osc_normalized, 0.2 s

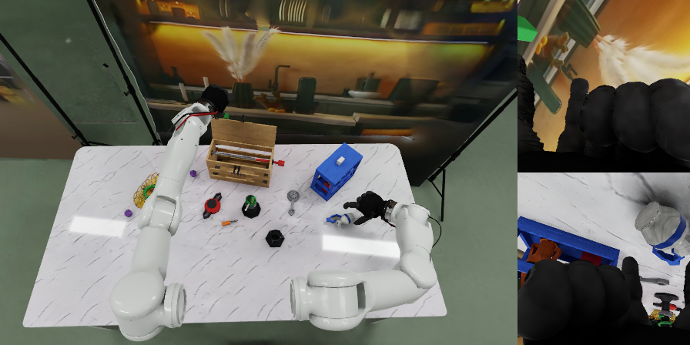R 388 -467 61, -21 46 -87, -91 -42 0, 59, tips -20 -109 197, -13 -191 199, 10 -130 121, 20 -128 110, 29 -125 98. L 754 65 340, 34 -3 -94, 89 -32 33, 48, tips -54 125 184, -49 194 185, -16 137 116, -2 136 108, 9 134 100. Camera -108 -41 1298, 50 -2 -87, -4 -100 0

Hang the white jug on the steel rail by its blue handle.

[-0.004, 0.006, -0.012, 0.000, 0.000, 0.000, -0.32, 0.000, 0.000, 0.000, 0.000, 0.000, 0.000, 0.000, 0.000, 0.000, 0.000, 0.000, 0.000, 0.000, 0.000, 0.000, 0.000, -0.003, 0.002, 0.000, 0.000, 0.000, 0.00, 0.000, 0.000, 0.000, 0.000, 0.000, 0.000, 0.000, 0.000, 0.000, 0.000, 0.000, 0.000, 0.000, 0.000, 0.000]
